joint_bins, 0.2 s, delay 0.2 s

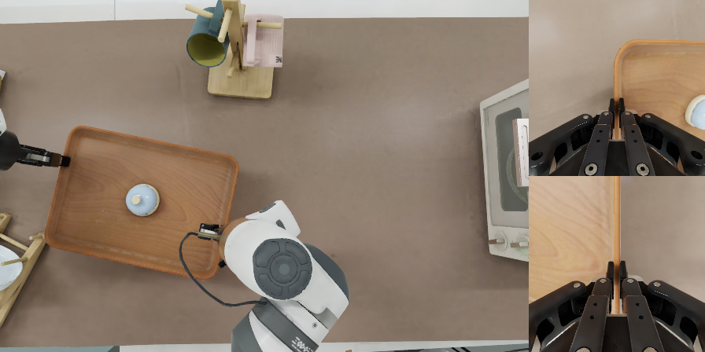R joints 26 9 24 -120 6 145 59, 391 85 135, 8 31 -95, -22 -92 -32, 8. L joints -5 5 8 -118 -24 116 34, 545 426 132, -5 -35 -94, -22 -91 35, 8. Camera 437 -1 881, 9 0 -100, -3 -100 -1

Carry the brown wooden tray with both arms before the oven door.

127 128 129 128 128 128 128 1 128 128 128 128 129 129 128 0
